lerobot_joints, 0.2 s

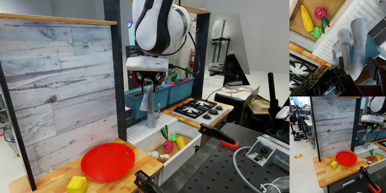R joints 1 35 -15 -117 -20 165 59, 638 -163 210, 22 -26 -94, 77 63 0, 44. Camera 167 304 416, 68 -65 -34, -69 -73 0
{"j1.pos": 0.8, "j2.pos": 34.8, "j3.pos": -14.6, "j4.pos": -117.1, "j5.pos": -19.8, "j6.pos": 165.4, "j7.pos": 59.5, "grip.pos": 51}

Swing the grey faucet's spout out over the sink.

{"j1.pos": -0.2, "j2.pos": 37.9, "j3.pos": -13.8, "j4.pos": -114.5, "j5.pos": -19.4, "j6.pos": 166.0, "j7.pos": 58.8, "grip.pos": 51}
